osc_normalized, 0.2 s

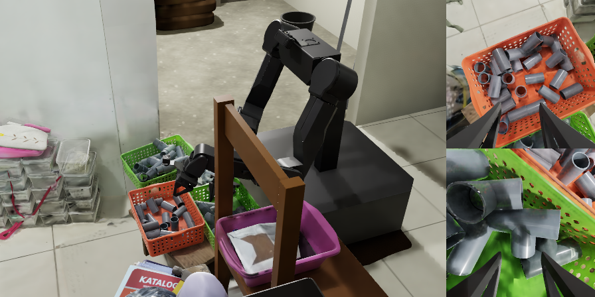R 406 150 72, 48 29 -83, 66 -74 13, 46. L 562 180 196, 51 -18 -84, -35 -93 -2, 45. Camera 859 1489 1279, -28 -78 -56, -94 34 0

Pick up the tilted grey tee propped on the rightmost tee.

[0.068, 0.045, -0.099, 0.015, -0.015, 0.018, 0.09, 0.017, -0.022, -0.187, 0.103, 0.228, -0.198, -0.08]
